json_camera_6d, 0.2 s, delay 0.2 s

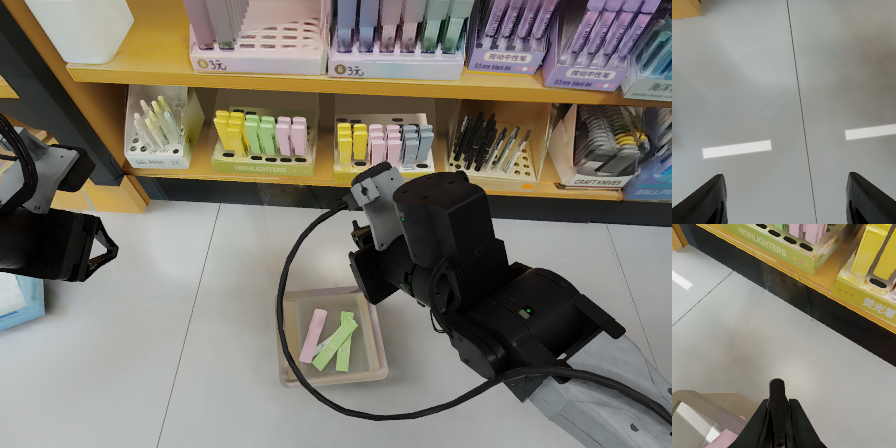R 33 16 497, -43 -23 87, 83 -47 28, 9. L -293 26 458, 8 14 99, 98 15 -10, 59. Camera 678, 0 -53 -85
{"right": {"position": [0.033, 0.016, 0.497], "rotation": [-0.346, -0.850, -0.397, 0.834, -0.473, 0.285], "gripper": 0.009}, "left": {"position": [-0.293, 0.026, 0.458], "rotation": [0.158, -0.979, 0.130, 0.985, 0.146, -0.097], "gripper": 0.059}}

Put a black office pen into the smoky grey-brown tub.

{"right": {"position": [-0.019, 0.072, 0.500], "rotation": [-0.609, -0.740, -0.285, 0.617, -0.668, 0.417], "gripper": 0.003}, "left": {"position": [-0.293, 0.026, 0.458], "rotation": [0.158, -0.979, 0.130, 0.985, 0.146, -0.097], "gripper": 0.060}}
